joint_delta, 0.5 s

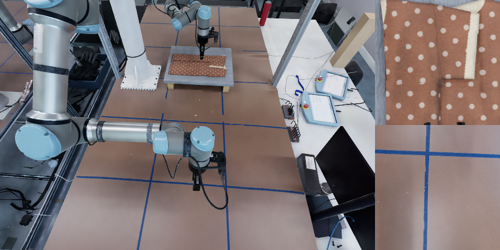R joints 88 -97 98 -90 130 0, 430 -835 190, -5 -7 -100, 3 -100 7, 87. L joints -33 -135 -97 -78 -113 -66, 439 70 154, 0 0 -100, -1 -100 0, 36. Camera 418 -1121 1002, -4 57 -82, 100 7 0

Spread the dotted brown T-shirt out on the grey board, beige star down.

L495496506502494511501
